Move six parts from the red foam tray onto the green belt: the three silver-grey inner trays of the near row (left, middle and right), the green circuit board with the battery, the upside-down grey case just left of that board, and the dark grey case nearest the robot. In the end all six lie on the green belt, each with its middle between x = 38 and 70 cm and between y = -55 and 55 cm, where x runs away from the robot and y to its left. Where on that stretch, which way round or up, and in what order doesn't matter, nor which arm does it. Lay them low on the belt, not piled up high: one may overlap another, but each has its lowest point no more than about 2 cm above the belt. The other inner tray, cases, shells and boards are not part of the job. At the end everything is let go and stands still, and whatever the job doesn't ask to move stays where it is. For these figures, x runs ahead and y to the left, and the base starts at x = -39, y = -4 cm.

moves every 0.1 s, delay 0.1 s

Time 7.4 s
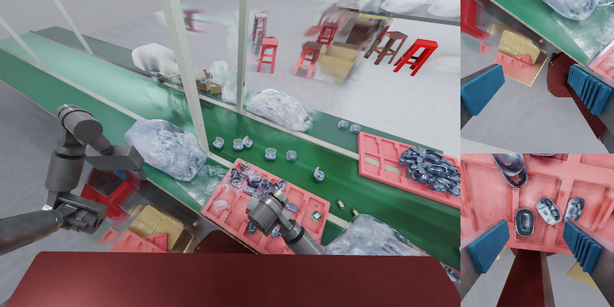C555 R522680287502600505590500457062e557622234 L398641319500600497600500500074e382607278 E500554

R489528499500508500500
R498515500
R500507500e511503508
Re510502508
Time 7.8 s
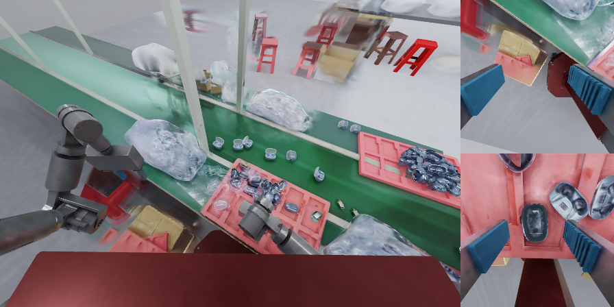C555 R520688287503600505587500450062e557622234 L398641319500600497600500500074e382607278 E500554

hold
hold
hold
R497509500501495499489
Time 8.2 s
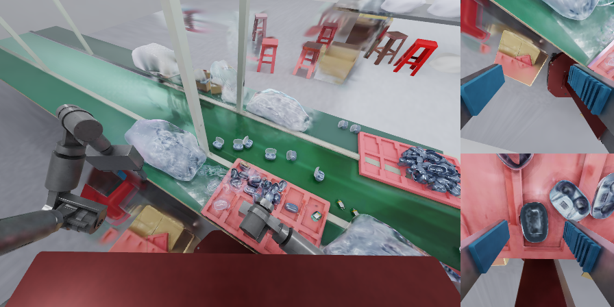C555 R520689287503600505587500450062e560623236 L398641319500600497600500500074e382607278 E500554

R495517499501490499489
R498517499500494499500
R500514501e512501512
R500509501e515501515
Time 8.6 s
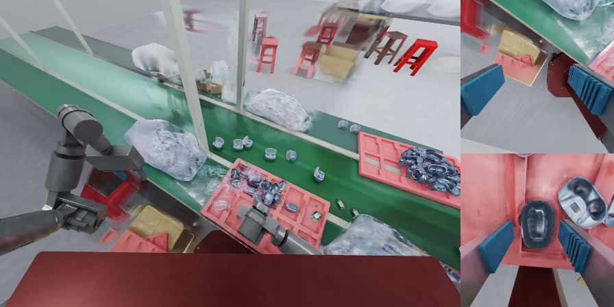C555 R519695287504600506590499457051e561623237 L398641319500600497600500500074e382607278 E500554

R502506501
R501503500500500500460
R500501500500500500460
R500500500500500500461e507500508
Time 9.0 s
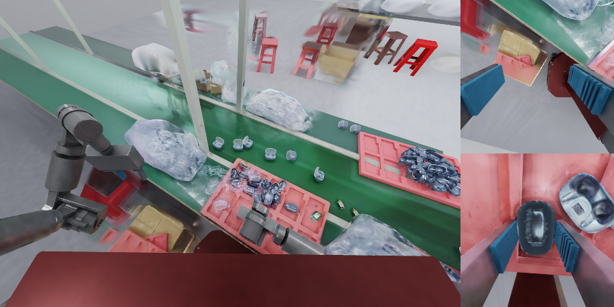C555 R519697287504600506591499458040e564623241 L398641319500600497600500500074e382607278 E500554

R500500500500500500461e507500507
R501500500500500500461
hold
hold
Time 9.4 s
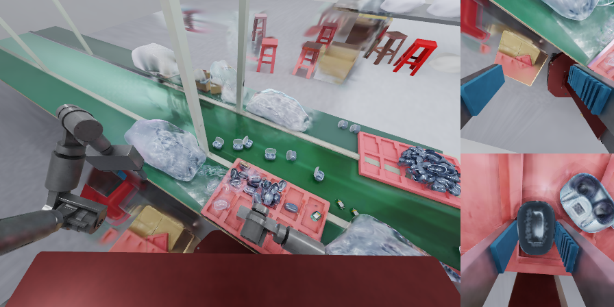C555 R519697287504600506591499458040e566624242 L398641319500600497600500500074e382607278 E500554

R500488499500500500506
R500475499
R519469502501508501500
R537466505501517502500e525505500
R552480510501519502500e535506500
